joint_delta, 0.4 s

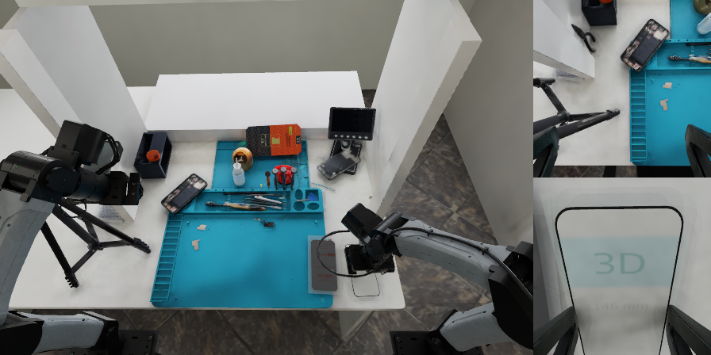R joints 39 86 49 -50 0 36, 191 -243 36, 4 3 -100, 6 -100 -3, 68. L joints -16 78 98 -85 -8 -14, 273 343 296, 44 2 -90, 0 -100 -3, 98. Camera -117 -12 907, 57 3 -82, 1 -100 -3

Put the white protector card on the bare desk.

R469485481499501500495
